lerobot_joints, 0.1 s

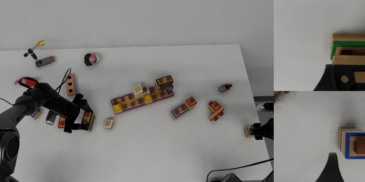R joints -50 77 -39 16 48 -59, 189 -452 89, 25 1 -97, 0 -100 0, 59. L joints -2 104 -55 -37 56 -56, 276 172 45, -12 -49 -87, 97 -24 0, 63. Camera 5 1 853, 43 -3 -90, -6 -100 1
{"right_j1.pos": -50.2, "right_j2.pos": 77.3, "right_j3.pos": -39.4, "right_j4.pos": 16.1, "right_j5.pos": 47.9, "right_j6.pos": -59.2, "right_grip.pos": 59, "left_j1.pos": -2.0, "left_j2.pos": 103.9, "left_j3.pos": -54.8, "left_j4.pos": -37.0, "left_j5.pos": 55.8, "left_j6.pos": -56.0, "left_grip.pos": 63}

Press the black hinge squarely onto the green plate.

{"right_j1.pos": -50.2, "right_j2.pos": 77.3, "right_j3.pos": -39.4, "right_j4.pos": 16.1, "right_j5.pos": 47.9, "right_j6.pos": -59.2, "right_grip.pos": 58, "left_j1.pos": -2.0, "left_j2.pos": 104.5, "left_j3.pos": -54.5, "left_j4.pos": -37.4, "left_j5.pos": 55.1, "left_j6.pos": -55.3, "left_grip.pos": 51}
